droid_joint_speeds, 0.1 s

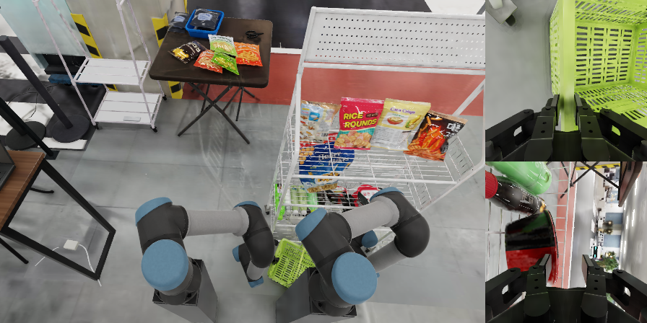R joints -241 22 75 -232 -23 227, 551 -498 508, 94 20 -28, 28 6 96, 38. L joints -244 40 53 -198 -106 -43, 256 -135 189, -15 -35 -93, -36 -85 38, 17. Camera -165 48 1849, 56 2 -83, 6 -100 2

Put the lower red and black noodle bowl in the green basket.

[0.02, -0.05, 0.08, 0.09, -0.09, -0.08, 0.55, 0.00, 0.00, 0.00, 0.00, 0.00, 0.00, 1.00]
